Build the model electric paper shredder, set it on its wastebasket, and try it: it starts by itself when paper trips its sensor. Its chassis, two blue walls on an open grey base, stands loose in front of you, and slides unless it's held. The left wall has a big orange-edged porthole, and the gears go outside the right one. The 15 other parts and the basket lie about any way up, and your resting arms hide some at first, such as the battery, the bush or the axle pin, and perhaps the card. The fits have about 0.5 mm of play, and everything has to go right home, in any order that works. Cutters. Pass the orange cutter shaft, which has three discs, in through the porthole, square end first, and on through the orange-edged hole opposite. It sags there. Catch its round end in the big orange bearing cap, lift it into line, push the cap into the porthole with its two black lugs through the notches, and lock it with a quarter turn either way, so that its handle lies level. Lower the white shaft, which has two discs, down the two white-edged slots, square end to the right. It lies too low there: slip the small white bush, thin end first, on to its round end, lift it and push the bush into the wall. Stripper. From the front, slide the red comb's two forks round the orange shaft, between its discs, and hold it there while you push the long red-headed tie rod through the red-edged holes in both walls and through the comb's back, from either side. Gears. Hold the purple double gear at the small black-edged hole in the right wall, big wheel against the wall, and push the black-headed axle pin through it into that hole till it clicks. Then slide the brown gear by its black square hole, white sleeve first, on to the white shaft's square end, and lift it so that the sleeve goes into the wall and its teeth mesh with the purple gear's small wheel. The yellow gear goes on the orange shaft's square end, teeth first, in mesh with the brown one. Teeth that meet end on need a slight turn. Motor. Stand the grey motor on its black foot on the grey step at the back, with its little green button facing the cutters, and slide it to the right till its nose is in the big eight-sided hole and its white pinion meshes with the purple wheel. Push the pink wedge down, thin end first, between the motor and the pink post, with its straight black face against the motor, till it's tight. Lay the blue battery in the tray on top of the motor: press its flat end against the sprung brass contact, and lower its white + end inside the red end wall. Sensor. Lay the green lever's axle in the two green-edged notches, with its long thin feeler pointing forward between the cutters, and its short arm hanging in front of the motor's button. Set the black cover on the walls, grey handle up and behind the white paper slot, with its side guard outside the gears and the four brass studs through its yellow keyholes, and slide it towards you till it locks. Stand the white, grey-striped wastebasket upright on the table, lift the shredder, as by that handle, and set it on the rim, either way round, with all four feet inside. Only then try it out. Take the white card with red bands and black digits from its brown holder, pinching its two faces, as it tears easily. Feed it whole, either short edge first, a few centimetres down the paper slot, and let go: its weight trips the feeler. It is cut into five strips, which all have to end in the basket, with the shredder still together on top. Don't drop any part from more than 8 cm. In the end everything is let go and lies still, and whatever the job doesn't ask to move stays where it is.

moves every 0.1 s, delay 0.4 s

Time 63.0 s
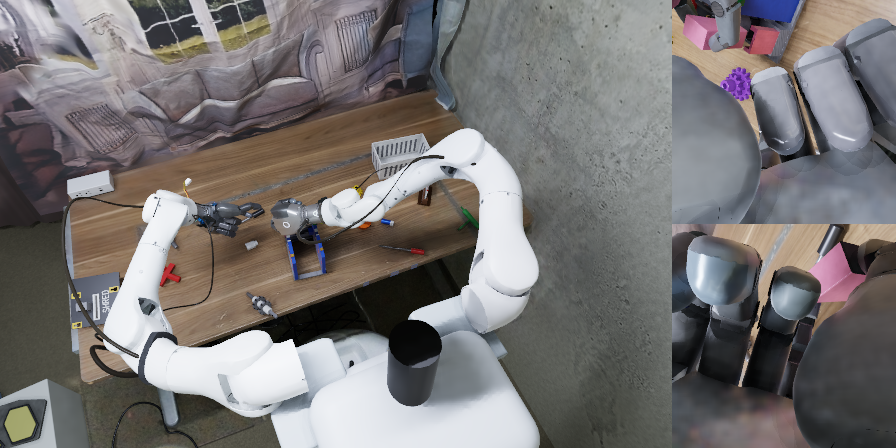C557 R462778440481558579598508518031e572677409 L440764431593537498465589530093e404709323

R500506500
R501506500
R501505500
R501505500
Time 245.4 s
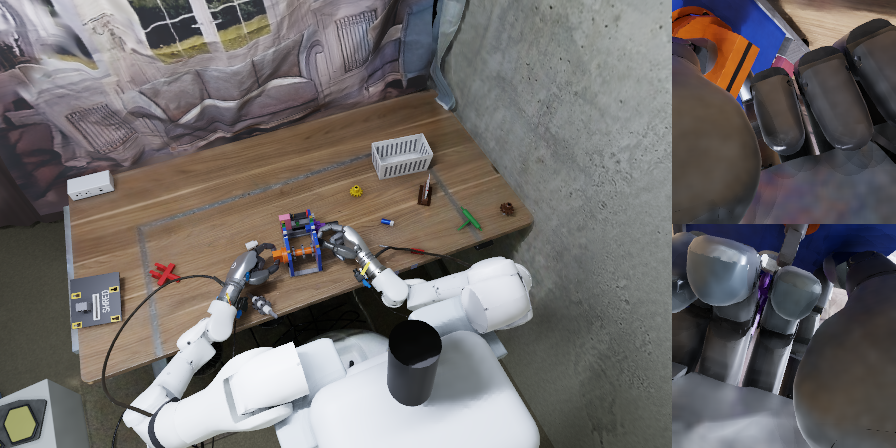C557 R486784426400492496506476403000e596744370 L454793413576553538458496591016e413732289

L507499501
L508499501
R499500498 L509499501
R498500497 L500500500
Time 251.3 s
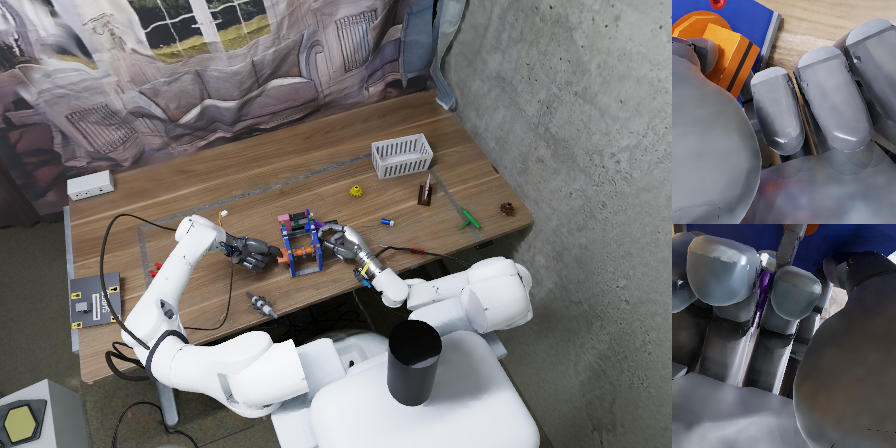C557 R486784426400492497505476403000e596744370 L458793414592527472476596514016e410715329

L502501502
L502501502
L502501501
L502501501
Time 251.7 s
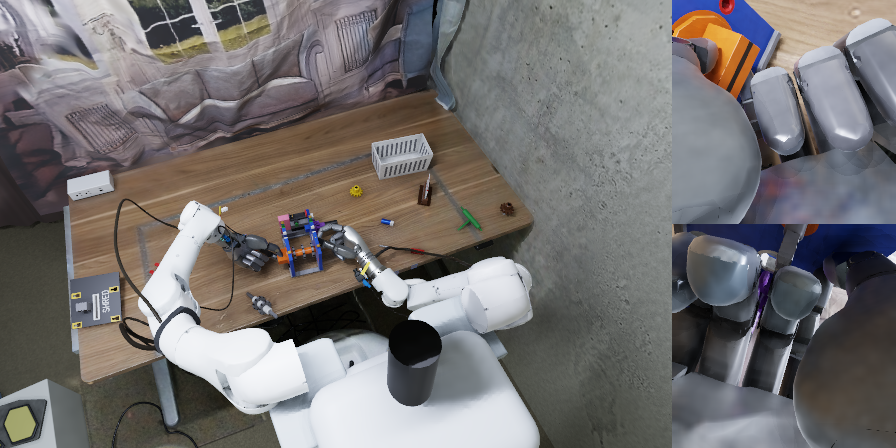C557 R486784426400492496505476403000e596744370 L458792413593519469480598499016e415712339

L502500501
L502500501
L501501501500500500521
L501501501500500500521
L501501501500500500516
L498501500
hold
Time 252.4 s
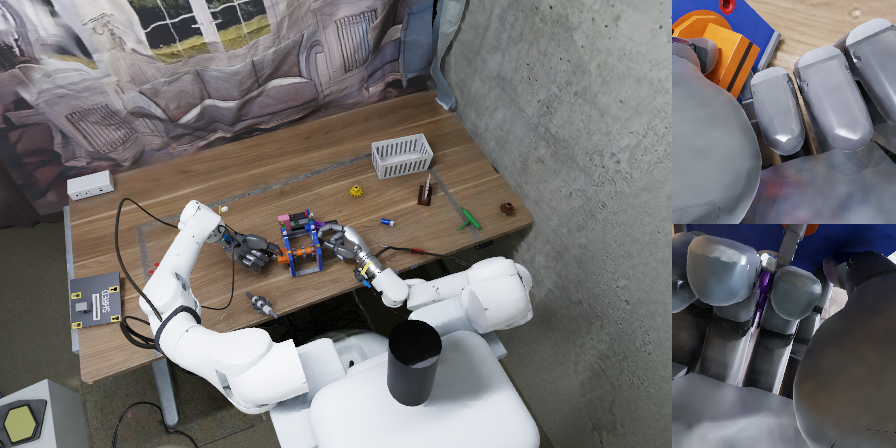C557 R486784426400492496505476403000e596744370 L458792414593519468480598499016e415712340

hold
L494500499
L489500497
L490501497
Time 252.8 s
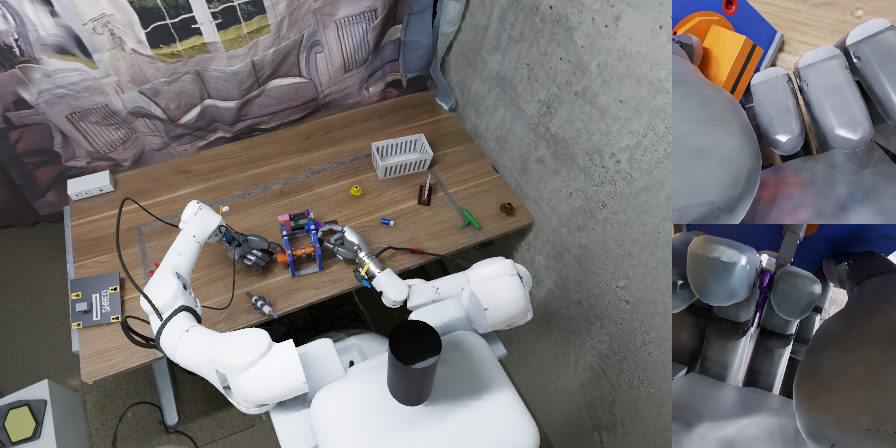C557 R486784426400492496506476403000e596744370 L458793414593518468480598499032e415712340

L490501497
L491500497
L490501497
L490501497
L490501497
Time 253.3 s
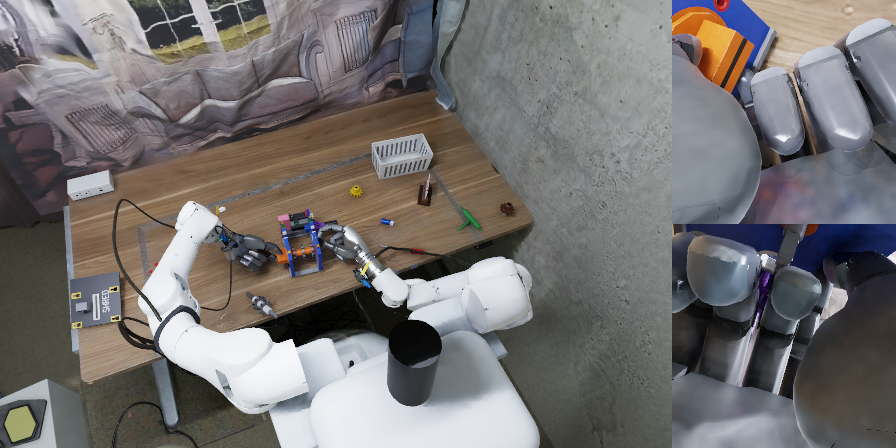C557 R486784426400492496506476403000e596744370 L456792413593518468480598499032e415712339

L490501497
L492501498
L495500499
L497500499
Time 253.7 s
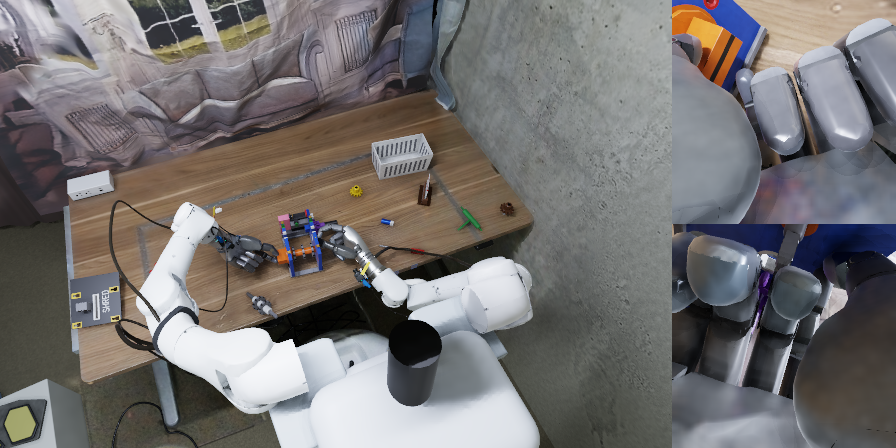C557 R486784426400492496506476403000e596744370 L453792412593518468480598499032e414711339

hold
hold
hold
hold
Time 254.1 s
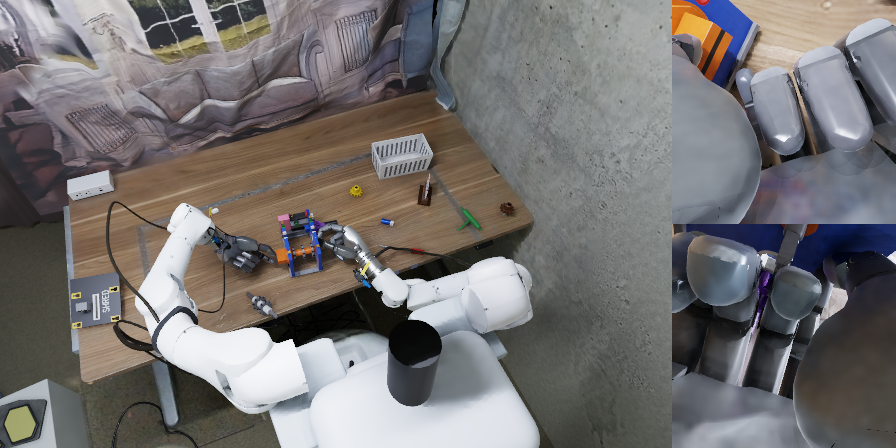C557 R486784426400492496506476403000e596744370 L451792412593518468480598499032e414711339

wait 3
L499492495505504501505
L498484490509508501505
L496483488513511502500
L495487487514512502500
L496492487514513502500
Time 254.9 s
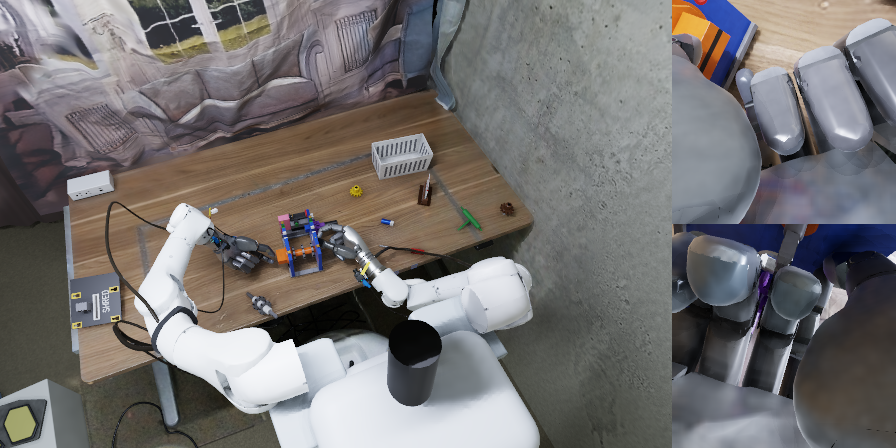C557 R486784426400492496506476403000e596744370 L451792411592520467479598501034e412710336

L496495488514513502500
L496497490514512502500
L496498490514512502500
L497500490514512502500
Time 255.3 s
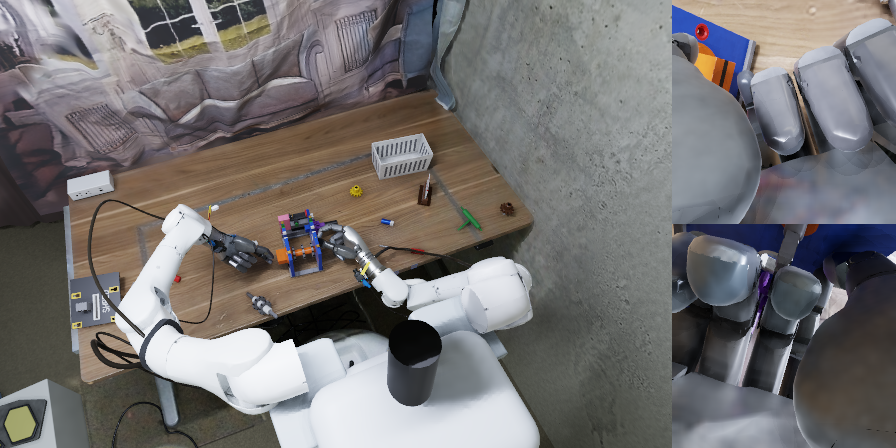C557 R486784426400492496506476403000e596744370 L450786407585529456479595523036e406709328

L497500490514513502500
L497501490514513502500
L497501491514512502500
L498502491514512502500
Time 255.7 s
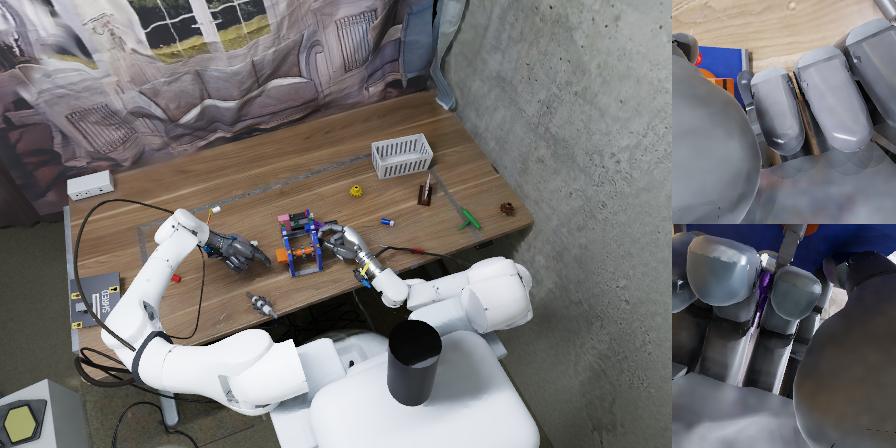C557 R486784426400492496506476403000e596744370 L449786403575541448483588545036e403708320

L498502491514512502500
L498502492514513501500
L497502492514513501500
L497503493514512502500
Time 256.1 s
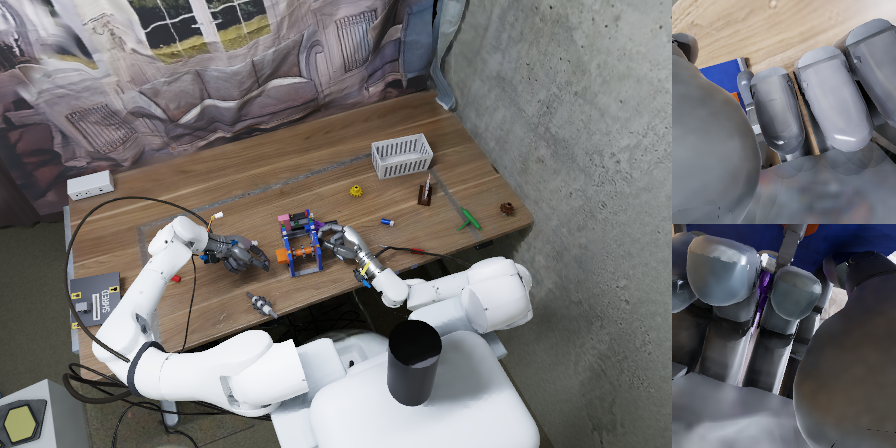C557 R486784426400492496506476403000e596744370 L448786399563554445490576564036e401708314

L496503493514511502500
L497503492514512502500
L497503492513512502500
L497503493513512501500
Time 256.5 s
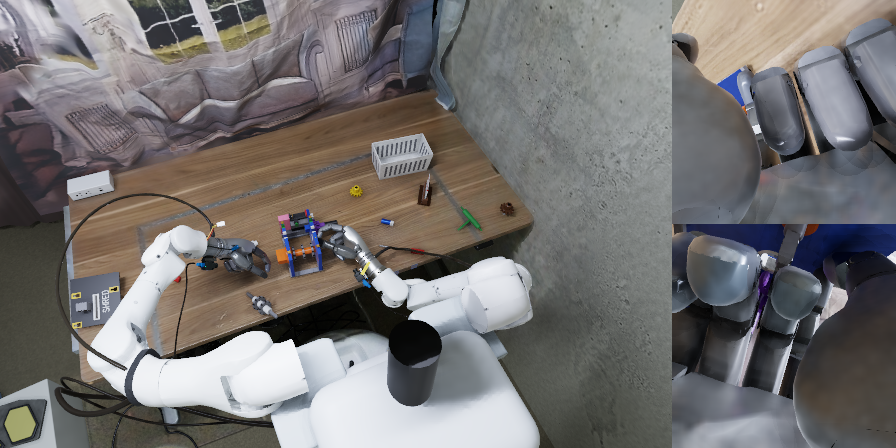C557 R486784426400492496506476403000e596744370 L447787396551567446502562579036e400708310

L497503493514512501500
L497504493514512502500
L497503493514512502500
L497502493514512501500
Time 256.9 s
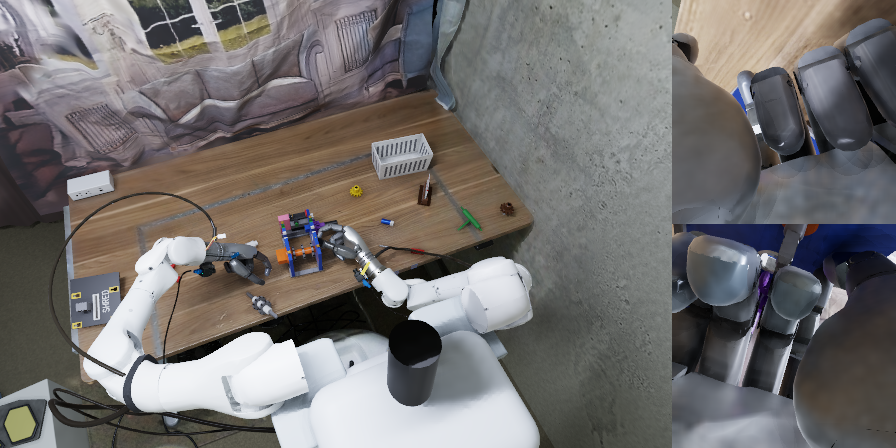C557 R486784426400492496506476403000e596744370 L446788393540578452516546587036e400708307

L497503493514512501500
L497504493514512501500
L498502493514512501500
L498502493514512501500
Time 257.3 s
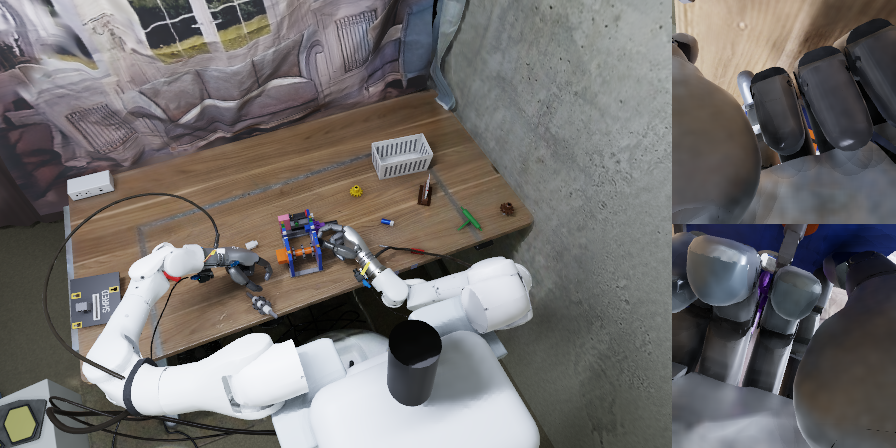C557 R486784426400492496506476403000e596744370 L445790389529588462532528590036e400709305

L499501492514512501500
L498502491513511501500
L499501492512510500500
L501499494508507500500
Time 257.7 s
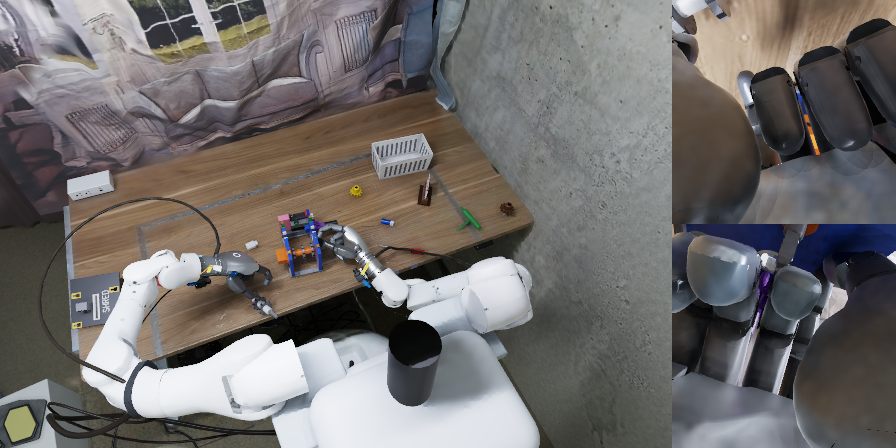C557 R486784426400492496506476403000e596744370 L444792386520595476548512587036e400710304

L501499496506505500500
L500499495507506500500
L500500494507506500500
L500499494507506500500
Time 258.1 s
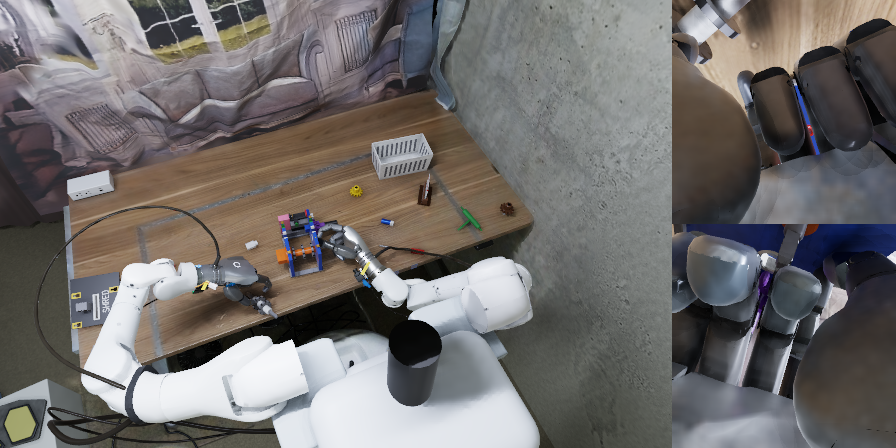C557 R486784426400492496506476403000e596744370 L443794382516598488560500580036e400710302

L501499496505504500500
L501498499
L501498501
L500498501
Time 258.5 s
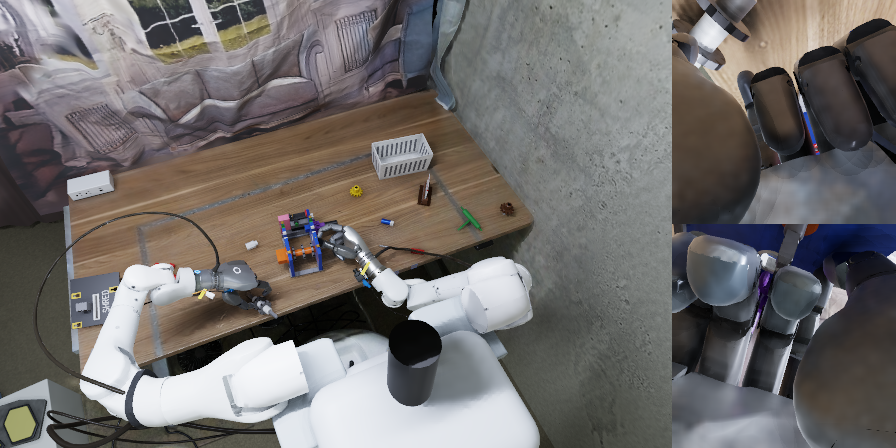C557 R486784426400492496506476403000e596744370 L442795380514599496567494574036e400710300

L501498501
L501498502
L501499502
hold
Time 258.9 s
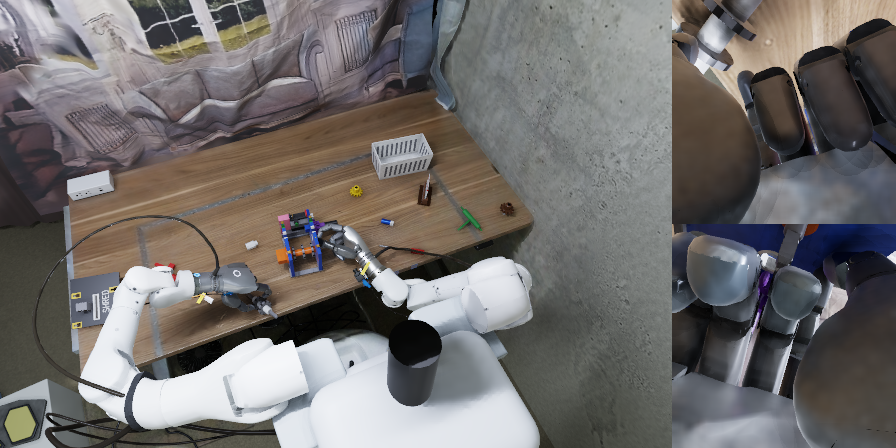C557 R486784426400492496506476403000e596744370 L442795379514599497568493573036e400710299

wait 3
L502503502494502505500
L504507503489504510500
L506507506487507512500
L506506507487507512500
L505505508487507513500
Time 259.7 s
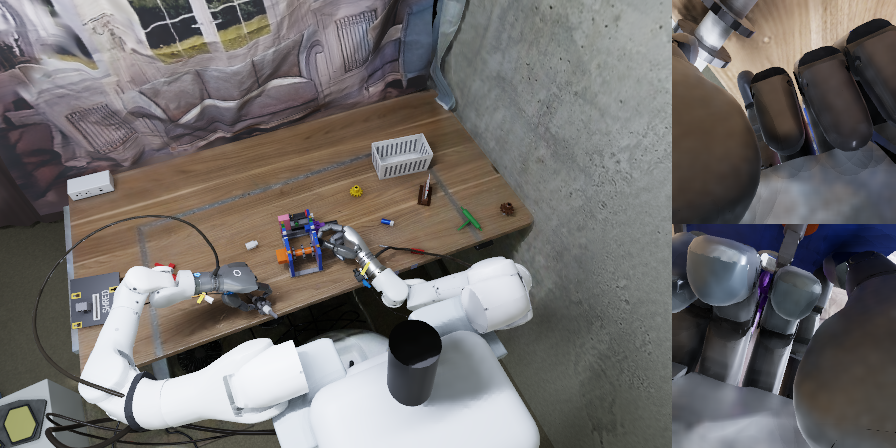C557 R486784426400492496505476403000e596744370 L443795379511599494568497573036e400710302

L505505506487507513500
L504507505488506513500e509491540
L502508504488506513500e511491539
L500505502492505508500
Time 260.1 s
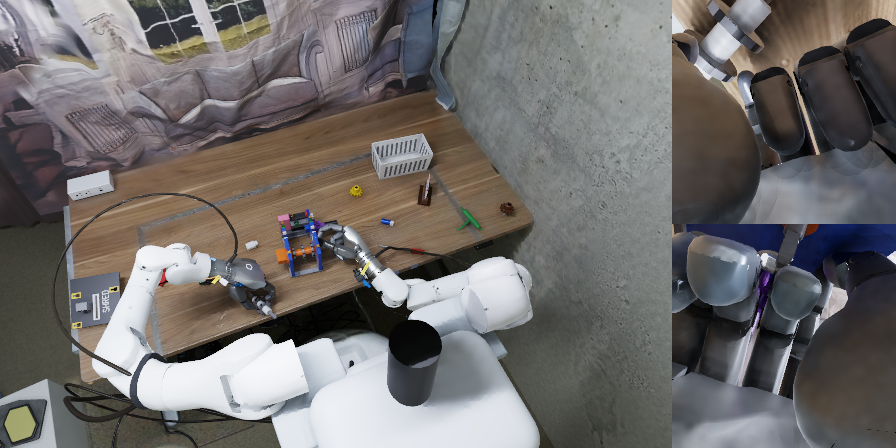C557 R486784426400492496505476403000e596744370 L444798380494596474572522566036e403711314

L499504502498502503500
L498505498
L498507495
L499507495
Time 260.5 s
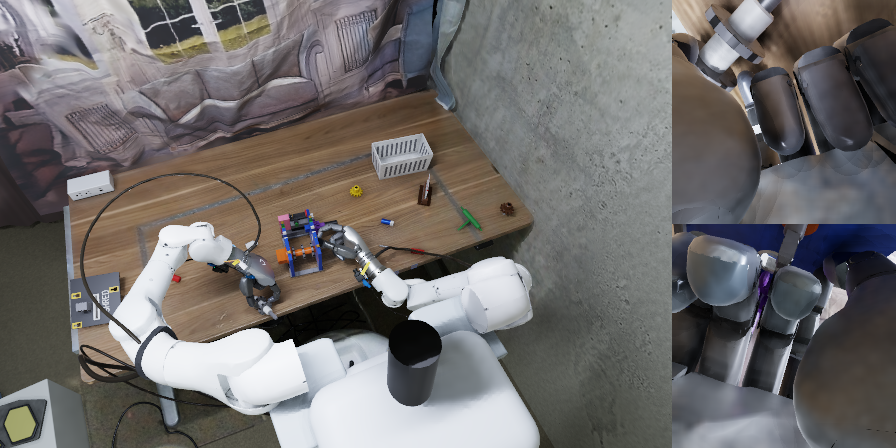C557 R486784426400492496505476403000e596744370 L446801381477589461571542556036e406710325

L498507495
L498505497
L499502498e499496502
Le499495502
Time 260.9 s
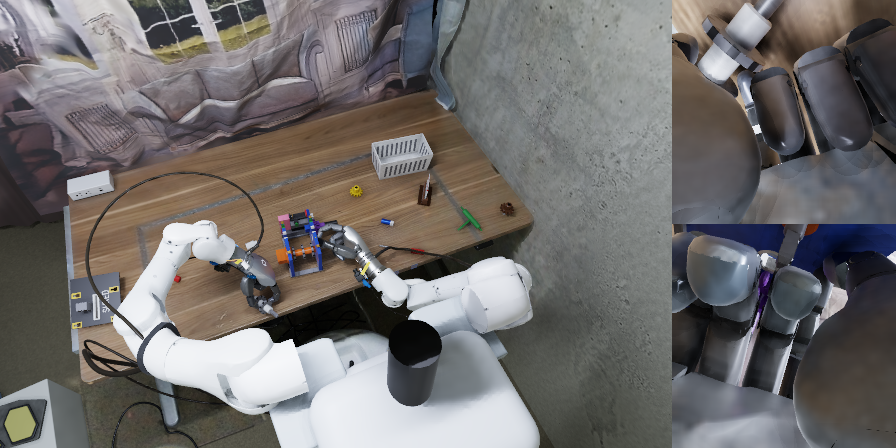C557 R486784426400492496505476403000e596744370 L445803380477589461571543556036e406710327

L498500498
L498501499
hold
hold
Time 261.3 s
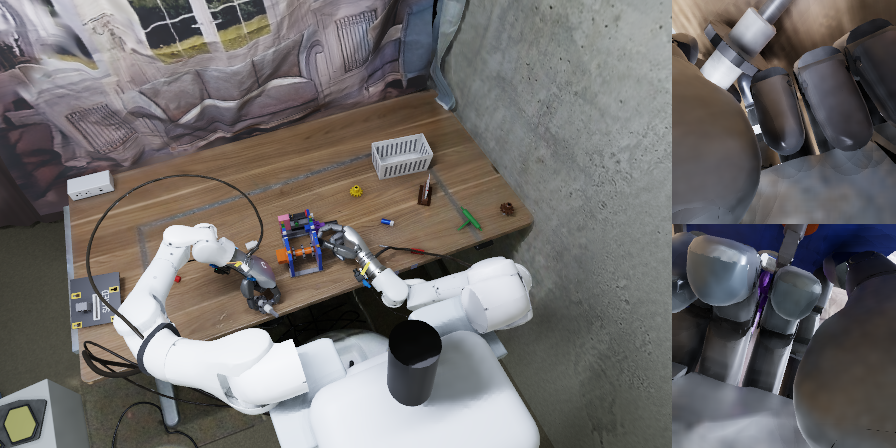C557 R486784426400492496505476403000e596744370 L445804380477589461571542556036e406710327

hold
L501500499500500500463
L500500499500500500463
L500500500500500500486
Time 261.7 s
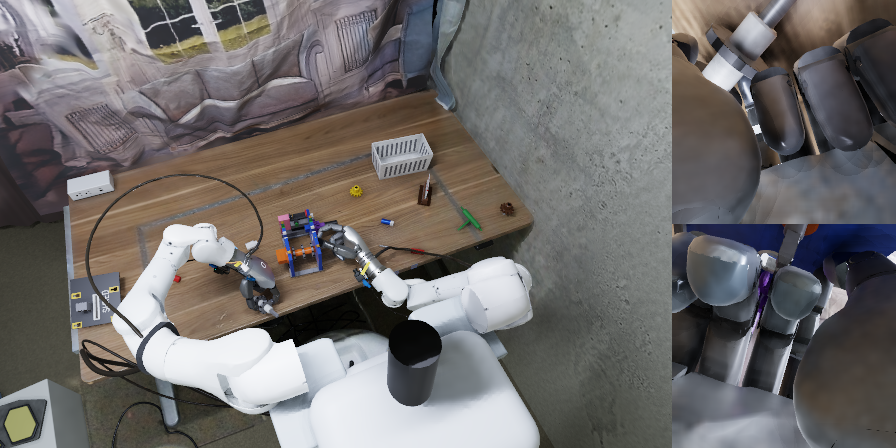C557 R486784426400492496505476403000e596744370 L444804380477589461571543556036e406709327

L500500500500500500486
L500500500500500500486
hold
hold
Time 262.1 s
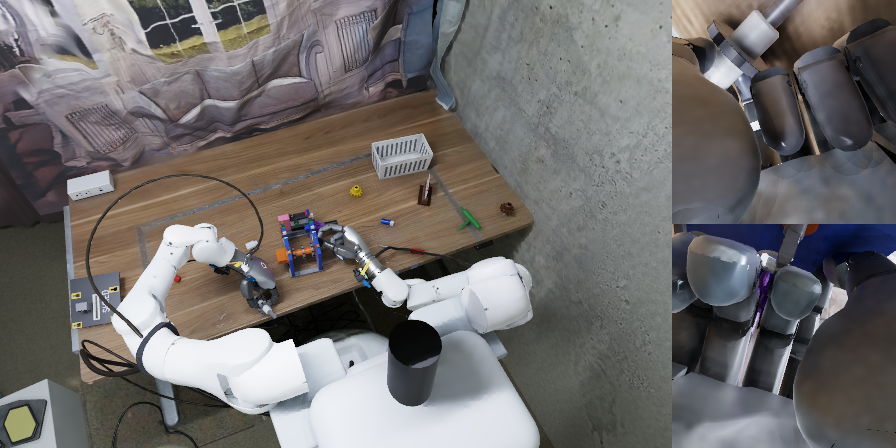C557 R486784426400492496505476403000e596743370 L445804380477589461571543556017e406709327

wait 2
R510500502499499499500 L500487500
R520499505 L500474500
R518497504495499496500 L501466507502496502490
R508494500491498493500 L502465513504491503490
R501490496491497493500 L503468512505490503490
R498487495492496493500 L505471515505489503490
R498488495491496492500 L508470519506488503490
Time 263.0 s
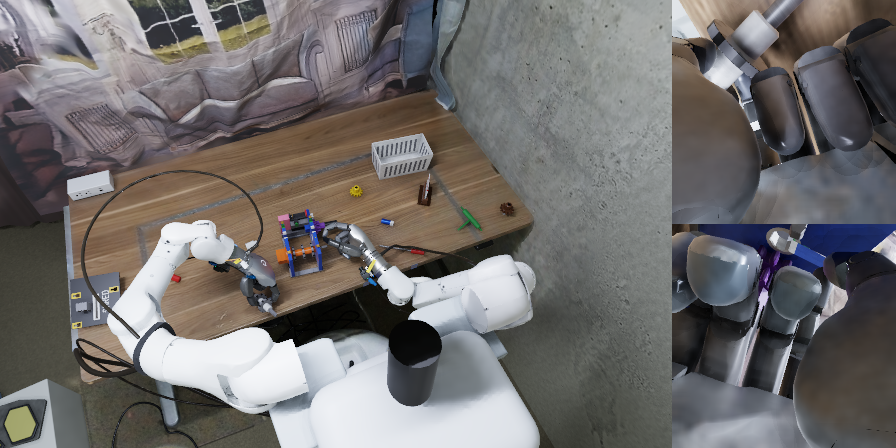C557 R492785428400495497504473404000e602740371 L446796380478589461570543558017e404706324

R499488497492497493500 L509473519506489502490
R499485497491497493500 L510474520506488502490
R500485497489497492500 L512475523506486503490
R499484497492497494500e517476502 L511479520505489503490
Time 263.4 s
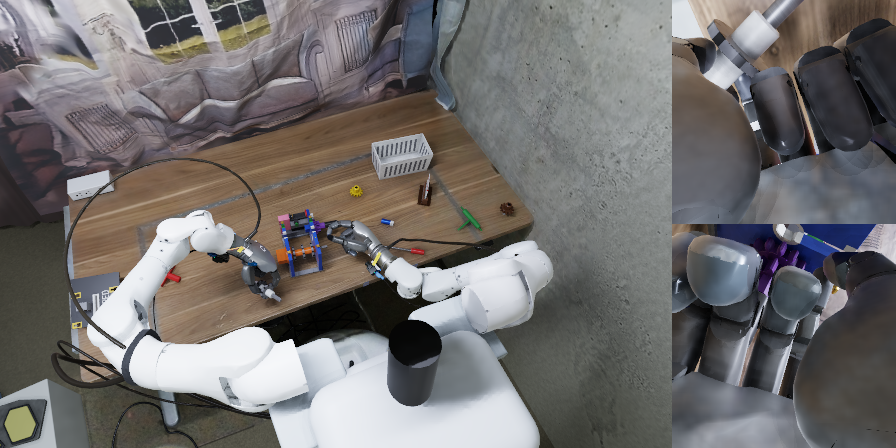C557 R494783428400507494503460408000e613729375 L449785386481591463558541571017e400700318

R497488497497497498500 L512480521506489502490
R498494498 L514480525506486503490
L512483520505490502490
L515485520506490502490
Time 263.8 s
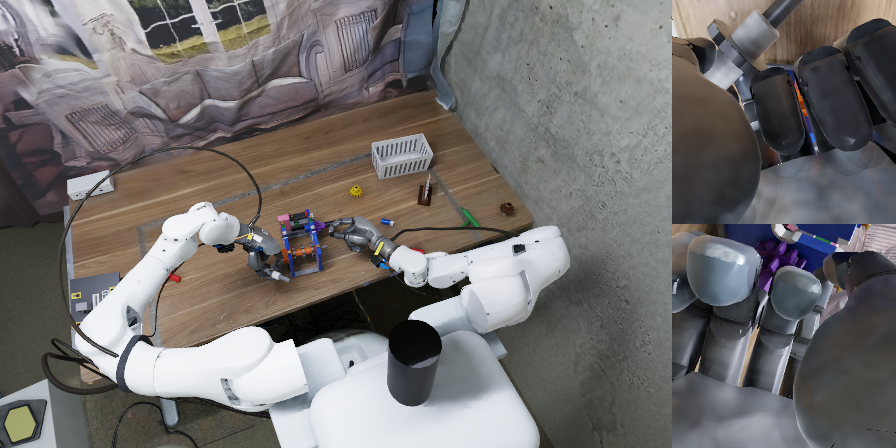C557 R494779428402516489501448415000e619720377 L453777395484593466543537582017e398697315

L516485526507486503490
L515488518505490502490
L517491519505490501490
L517492526506485502490
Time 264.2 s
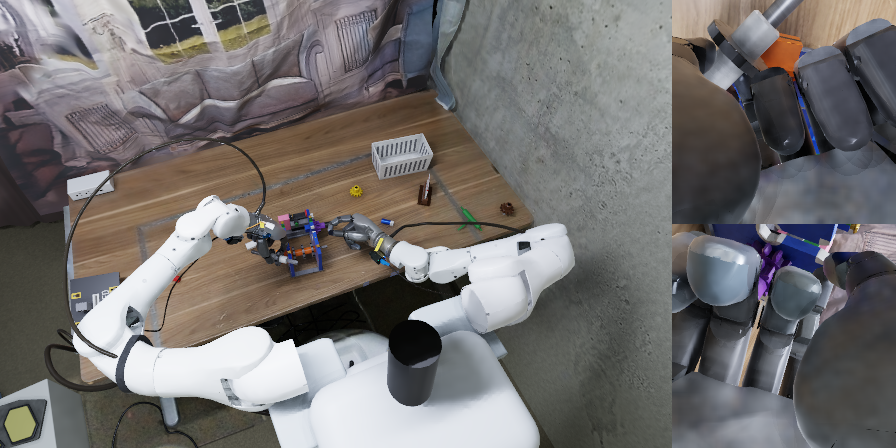C557 R494777428402516488502447415000e621718377 L456771403486594470525532591017e398697316

L523494529507484503490
L527498527507484502490
L527506524506484502490
L525511521505486501490
